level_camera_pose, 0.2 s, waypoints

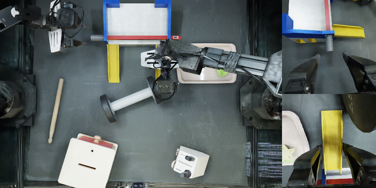R 84 823 138, 0 100 -2, -100 0 0, 40. L -180 750 217, 64 77 0, 1 -1 -100, 51. Camera 854, 1 100 3, 100 -1 0
R521706284500600498400500500040 L455687304564577500501499400051

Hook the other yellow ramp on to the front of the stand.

R520707284500600498400500500028 L455687304564577500501499400052
